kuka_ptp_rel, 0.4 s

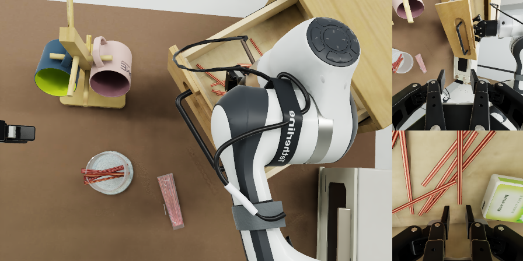R joints 3 31 1 -67 9 92 66, 679 -277 239, -8 15 -98, -88 -48 0, 23. L joints -3 5 -12 -97 -60 107 4, 593 67 402, 5 -86 -50, 3 -50 86, 44. Camera 553 -140 1010, 10 -8 -99, 5 -99 9

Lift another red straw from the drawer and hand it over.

R: PTP_REL {A1 0.19, A2 0.08, A3 -0.33, A4 0.07, A5 0.19, A6 -0.02, A7 -0.10}
R: GRIP(23.5)
L: PTP_REL {A1 -0.01, A2 0.01, A3 -0.01, A4 0.02, A5 0.04, A6 -0.10, A7 -0.08}
L: GRIP(44.8)
